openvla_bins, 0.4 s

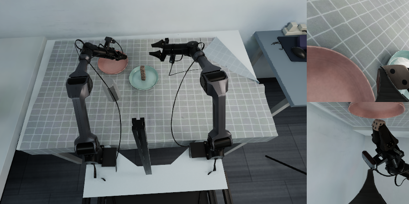R -4 -291 993, -93 -8 36, -22 91 -36, 49. L -182 -278 1086, 74 -1 68, 64 35 -69, 26. Camera 937, -2 -46 -89

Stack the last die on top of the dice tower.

128 128 128 128 128 128 128 155 123 109 102 154 88 0
